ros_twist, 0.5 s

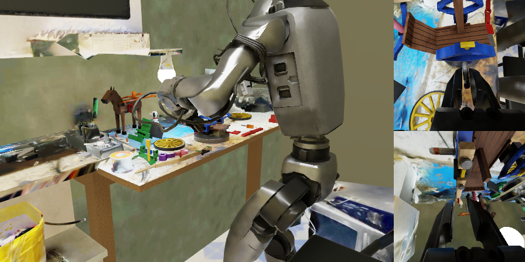R 256 -11 122, 56 22 -80, -25 96 9, 21. L 210 102 49, 6 -71 -70, -100 -10 1, 10. Camera -363 749 302, 64 -71 -29, -74 -67 0

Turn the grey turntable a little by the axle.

right_twist: {linear: {x: 0.000, y: 0.000, z: 0.000}, angular: {x: 0.00, y: 0.00, z: 0.00}}
right_gripper: {position: 0.022}
left_twist: {linear: {x: 0.013, y: 0.002, z: -0.001}, angular: {x: 0.00, y: 0.00, z: -0.18}}
left_gripper: {position: 0.010}
